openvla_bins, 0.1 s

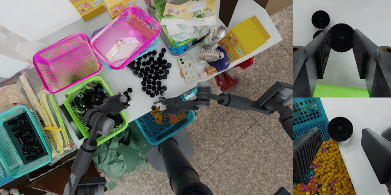R 57 60 931, -53 10 84, -13 -99 3, 48. L -111 5 888, 29 -19 94, 62 79 -3, 25. Camera 975, 0 -4 -100

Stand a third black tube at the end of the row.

127 128 129 128 128 128 170 128 128 128 128 128 128 73
